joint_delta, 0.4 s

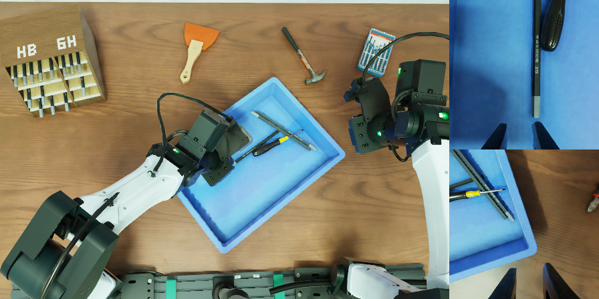R joints -7 77 70 -63 -9 -23, 294 -268 199, 32 11 -94, 28 -96 -1, 17. L joints -40 94 50 -15 9 15, 283 -5 64, 29 -41 -86, -82 -58 0, 18. Camera 30 30 885, 32 -4 -95, -3 -100 3

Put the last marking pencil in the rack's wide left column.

R500500500500500500501 L483518482533491478499
